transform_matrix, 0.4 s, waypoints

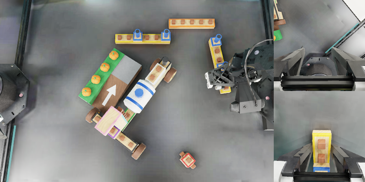R 58 -270 14, 0 0 -100, -16 99 0, 31. L -165 297 291, -15 -15 -98, -72 70 0, 49. Camera -167 -22 774, 25 5 -97, 3 -100 -4
right matrix: -0.988 -0.155 -0.004 0.058 -0.155 0.988 -0.003 -0.270 0.004 -0.002 -1.000 0.014; gripper: 0.031
left matrix: -0.681 -0.718 -0.147 -0.165 -0.702 0.696 -0.152 0.297 0.211 0.000 -0.978 0.291; gripper: 0.049

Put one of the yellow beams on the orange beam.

right matrix: -0.999 -0.049 -0.004 0.067 -0.049 0.999 0.000 -0.262 0.004 0.000 -1.000 0.037; gripper: 0.000
left matrix: -0.679 -0.719 -0.147 -0.165 -0.703 0.695 -0.152 0.297 0.211 0.000 -0.977 0.291; gripper: 0.050
